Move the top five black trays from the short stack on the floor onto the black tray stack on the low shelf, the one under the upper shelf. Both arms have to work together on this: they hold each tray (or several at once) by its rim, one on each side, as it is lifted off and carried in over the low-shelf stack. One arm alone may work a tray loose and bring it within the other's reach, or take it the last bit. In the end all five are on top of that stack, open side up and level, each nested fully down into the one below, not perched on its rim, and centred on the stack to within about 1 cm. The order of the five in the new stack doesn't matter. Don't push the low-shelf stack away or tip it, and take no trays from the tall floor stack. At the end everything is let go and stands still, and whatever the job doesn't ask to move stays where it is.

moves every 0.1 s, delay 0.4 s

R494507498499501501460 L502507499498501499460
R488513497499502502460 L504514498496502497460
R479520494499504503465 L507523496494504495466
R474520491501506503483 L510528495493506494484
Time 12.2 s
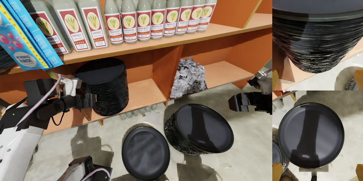C544 R602584307507588547599501483094 L426584336512556582599501485094

R478515490502506503492 L510523495494505494493
R479516491502508503500 L510523495494505493500
R478520492502508503500 L511524495494506493500
R474525490501508504500 L511529494493506492500
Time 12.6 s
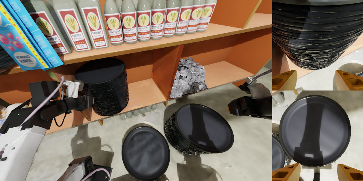C544 R597592306504590543599504483042 L427590335514560579599498484043

R475525489501509504500 L512529494493507492500
R475525489502510504500 L512529494493507491500
R476525490502510505500 L512528495493507491500
R477526490502510505500 L513527495494507491500
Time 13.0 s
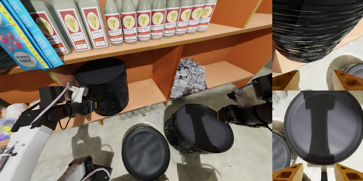C544 R588600303502591542598507480039 L429600333521566572598490480039

R478526490502510505500 L513527495494507492500
R477527490502510505500 L513527495494507492500
R477527490502510505500 L512527495494507491500
R478527490502510505500 L512527494494507491500
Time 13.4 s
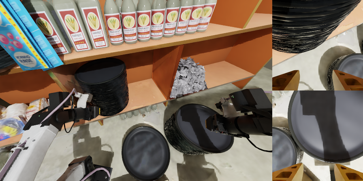C544 R578611299500591541597511476039 L432611330530571563595480477039

R478527490503510506500 L512527494494507491500
R478527490503510506500 L513526494495507491500
R479527489503510506500 L513526493495506491500
R479527489502510506500 L513525492495506490500
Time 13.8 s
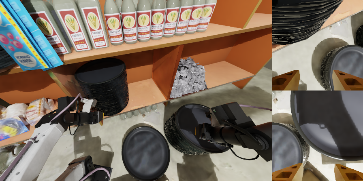C544 R569623295497592540595515472039 L435622328539575554592470475039

R480527489502511506500 L513525492494506490500
R479527489503511506500 L513526492494506490500
R480527489503511506500 L513526492494506490500
R481528489502511507500 L513526491494506490500
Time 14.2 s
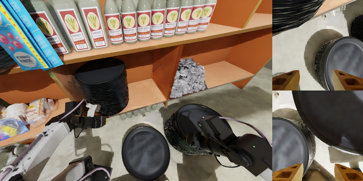C544 R560634291494591540593520468039 L438633325547576545588461474039

R481530488502511507500 L513525490494506490500
R481531487502510506500 L513525490495506490500
R482531486502510506500 L514525489495505490500
R483530486502511507500 L515525488494505489500
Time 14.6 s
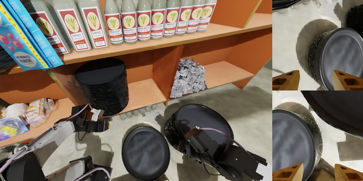C544 R552644286490590542590527465039 L442644321555576534583451474039

R484530485502511507500 L515526487493505489500
R492519491501510505500 L512515492496504491500
R493519490502510505500 L513515491496504491500
R487521489503509508500 L515519491496505490500
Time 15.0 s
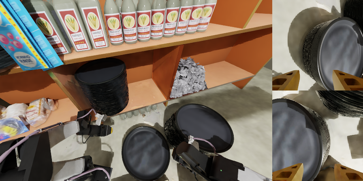C544 R543655281484589543586534462039 L445654317562574525578442476039

R487524486503507507500 L516522487494505490500
R492523488502508507500 L517521486493505489500
R494518492503509508500 L516516491495504490500
R496515494503508507500 L515514493496504490500
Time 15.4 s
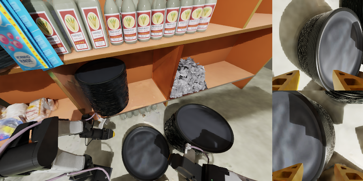C544 R538664276480587545581540458039 L447663314568572517573435479039

R499511496503507504500 L513508495498503492500
R500507500504507504500 L512506497499502492500
R499504503504507505500 L511504500500502493500
R500503503504506504500 L511504499498502493500
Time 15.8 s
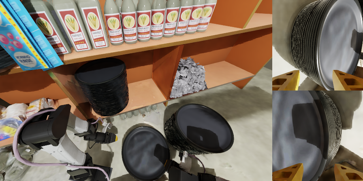C544 R533672271474585546575548455039 L451671309573568507568428483039

R501503503504506503500 L510503501499502493500
R501502503504505504500 L510502504500501493500
R501502503504505504500 L509502506501501493500
R501502503504504503500 L509501507501501494500
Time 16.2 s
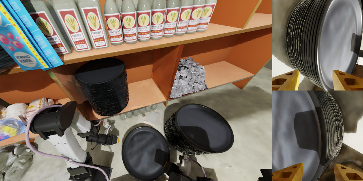C544 R532675270471582549571553453039 L453675307576565503564425483039

R501501503504504501500 L506499508501500495500
R502499503503503501500 L505497510502500496500
R501498503503502501500 L503496511502500496500
R500497503503502501500 L503496511502500496500
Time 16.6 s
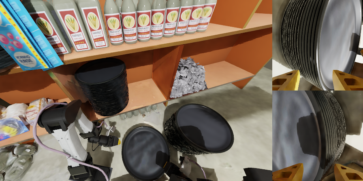C544 R532676270469580552566557451039 L455678305579562500561422485039

R500498503503502500500 L503496511503499496500
R500498503 L503496510503500496500
R500498503 L503496508502500497500
R499497503 L503497508502500497500
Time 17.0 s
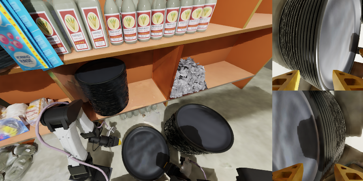C544 R532677270470579553565558451039 L456678305579561499560422485039

R499497503 L503497509502500497500
R499498502 L503497508502500497500
R499498502 L503497508502500497500
R499498502 L503496508502499497500
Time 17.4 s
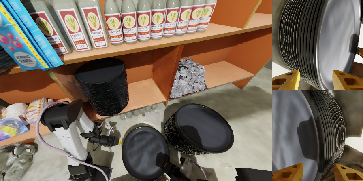C544 R532677270470579553565558451039 L456678306579561499560422485039

R499498502 L503496508502500497500
R499498502 L503497508502500497500
R499498502 L503497508502500497500
R499498502 L503496508502500497500
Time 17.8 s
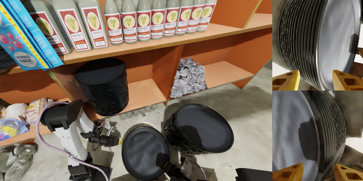C544 R532677271470579554565558451039 L456678306579561499560422485039

R499498502 L503496508502500497500
R499498502 L503497508502500497500
R499498502 L503497508502500497500
R498498502 L503496508502500497500
R498499501 L503496508502500497500
R498499501 L503497508502500497500
R498499500 L503497508502500497500
R498499500 L503496508502500497500
R498499500 L503496508502500497500
R498499501 L503497508502500497500
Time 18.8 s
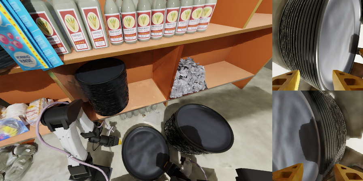C544 R532676271471578555565559451039 L456678306579561500560422485039

R498499501 L503497508502500497500
R498506502 L508502508502500497500
R497512503 L512506509502500497500
R500513503 L511505505499499496500
R501512503 L511503501496498496500
R499510504 L511503501497498496500
R500510504 L511503501498499496500
R499510503 L510503498496499496500
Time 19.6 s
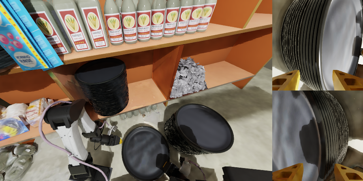C544 R531679271470578555564560451039 L457680308579561501560423480039

R498507502 L509501498497499496500
R496505503 L509500498498499496500
R493503505 L509500498498499496500
R491503505 L509499497497499496500
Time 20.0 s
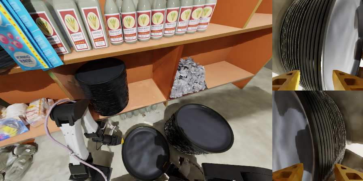C544 R532682272471578556564559451039 L460682309579561501560423481039

R491502503 L508499497497499496500
R492501502 L506498498497499496500
R493501502 L505497498498500496500
R494501501 L505497499499500497500
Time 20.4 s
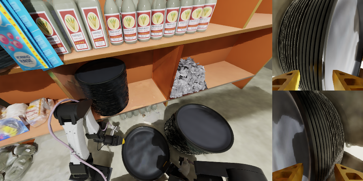C544 R532684273472578556564559451039 L461683309579561502560423482039

R494501501 L505497499499500497500
R493500501 L504497499499500497500
R494500501 L503497500499500497500
R494500501 L503497500500500497500
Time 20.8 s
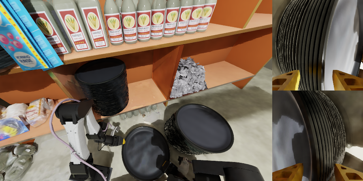C544 R532684273472578556564559451039 L462684308579561501560422483039

R494500501 L503497500500500497500
R494500501 L503497500500500497500
R494500501 L503497501500500497500
R494500501 L503497501500500497500
R495500501 L504497501500500497500
R495500501 L503497501500500497500
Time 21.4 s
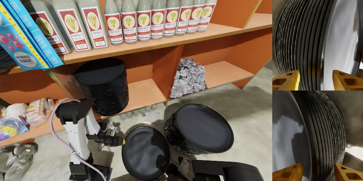C544 R532684273472578556565559451039 L462684308579561501560422484039

R496500501 L503497501500500497500
R496500501 L503497501500500497500
R496500501 L503497501500500497500
R496500501 L503497501500501497500
R496500501 L503497500500501497500
R496500501 L503497501500500497500
R496500500 L503497502500500497500
R498501500 L503497501
L503498501
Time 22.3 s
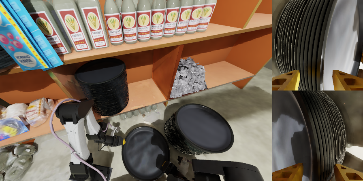C544 R531684273471578556565559451039 L462684308579561501560422484039

L503498501
L503498501
L503498501
R499500501 L505498500500501497500
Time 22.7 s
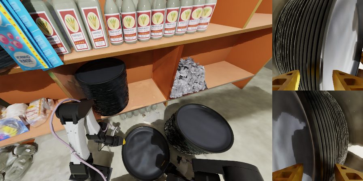C544 R530684273470578555565559451039 L462684308580561501560422484039

R497500502 L507498500500501497500
R496500502 L507498500500501497500
R496501502 L507498499
R497501502 L507498497498500497500
R496500502499500500500 L507497495498500497500
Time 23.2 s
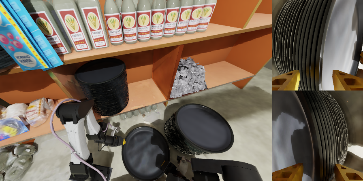C544 R530684273470578555565559451039 L463683308580560501559421484039

R493499503500499502500 L507497492497500496500
R489497504 L509495490496502495500
R486496505501500504500 L511493488495503493500
R482494507501500506500 L513491486495504491500
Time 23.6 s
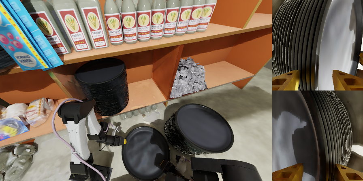C544 R529684274469578555564560452039 L464683308581559501558421482039

R483494506502500506495 L512492487496504490495
R485495506502501506495 L511492488496503490495
R485496506502501506490 L511493488496503489490
R485496506503501506490 L511492488496504489490
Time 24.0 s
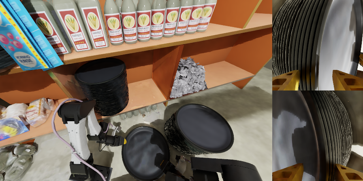C544 R529684274469578555565559452039 L464683308581559502559421483039

R485495506503502506490 L512491488496504488490
R483493508504502507490 L514489489497505488490
R482490509504502507490 L515486489496505487490
R482488509504503507490 L515484489496504486495
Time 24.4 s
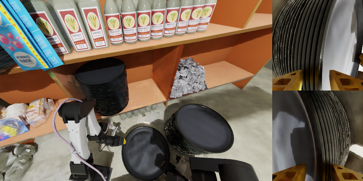C544 R529685273469578554565559452029 L464684308580559503559421484029

R480483512506503508495 L517478490496504484495
R478479514507504509495 L519472490496504481495
R478471514507504509495 L518466491497504482505
R478464514507504510505 L518460492497503482500
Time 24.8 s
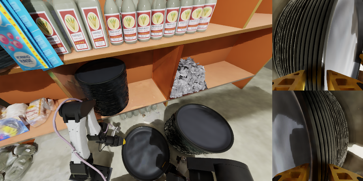C544 R530685273469578554565559452022 L463685308581559503559421482024

R477466514508503511500 L518462495499503482505
R476471514508503512500 L518466498501502482500
R476474514508502511500 L518469497501503482500
R476474514508502511500 L518469496501503482500
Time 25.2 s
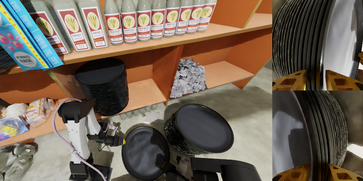C544 R530684273471579554566557451022 L463684308581559500558420484022

R476475513509502511500 L518469498502503482500
R475475513509502511500 L518470498502503482500
R476475514508502511500 L518470497502503482500
R476475514508503511500 L518470497502503482500
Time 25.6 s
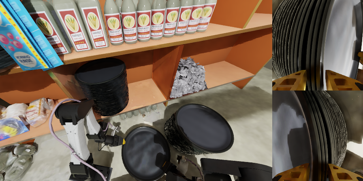C544 R531683273472580553565557450022 L463682307581559500558420485022

R476475514509502511500 L518470496501503482500
R475475514509502512500 L518470496501503482500
R476476514508502511500 L518470496501503482500
R478473518513503509500 L519467499505504479500
R479469522518503508500 L521463502510504476500
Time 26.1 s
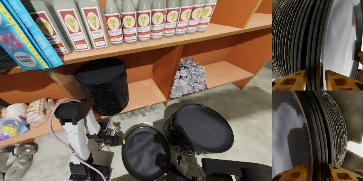C544 R531683273472580553566557450022 L463682307581559500559420486021

R483468529520503506500 L524461507512505474500
R486468533521503505500 L526461510512506474500
R488475533517502506500 L526468509508507477500
R491482532514501506500 L526475508504508480500
R495494522507500504500 L520490505499507487500
R499504513501498502500 L514501505497505494500
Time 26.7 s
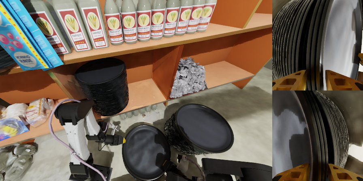C544 R531681276474577558566558453022 L464680310583556505556420480021

R499507505498497501500 L509504502497503498500
R500508500496498501500 L504508505496501502500
R499506498496499501500 L503507505497501502500
R498507497497499500500 L503507505
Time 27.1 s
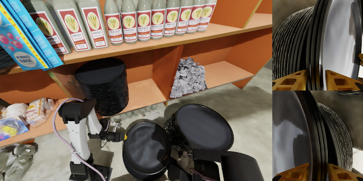C544 R534682281474574563566561456022 L467681315584554508554419477021

R496506497497499501514 L504507502498500501514
R493506496497499501500 L505507499
R493505498 L505506500498500501500
R493505500498500501493 L505508499499501502492
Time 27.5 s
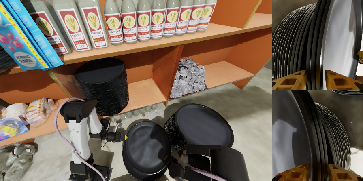C544 R535683282473574561567560456022 L467682315584554506554419477021

R493506501498500501495 L506509498498502502495
R491507502498500502495 L507509497498502502500
R491504501 L506507497498502502496
R500500500500500500500 L500500500500500500500
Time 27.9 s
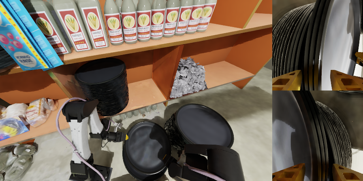C544 R534684282472575561566560456033 L468682315585553505552418479032

R500500500 L500500500500500500504
L497501502
L496501502
L496502503
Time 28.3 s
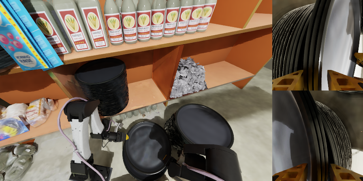C544 R534684282473575561567560456027 L469682315585552505552417479025

R498503499499500500500 L498506502502501504500
R495505498497499501500 L499510502502502506500
R494506499 L500511501501501506500
R493506500 L501511501501501505500
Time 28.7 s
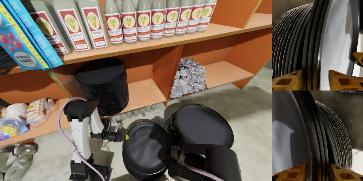C544 R534684282472574561566560456027 L469682315586551504551416479029

R492506500 L502511500501501505495
R492505501 L502511500501501505495
R500500500500500500500 L500500500500500500500
L500500500500500500500
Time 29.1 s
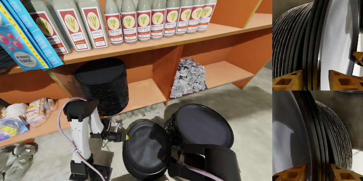C544 R534684282472574561566561456027 L469682315586551504551416479029

R500500499 L500499500
hold
R497501498498499501500 L501502499500501502500
R494501498497499501500 L502504498500502504500
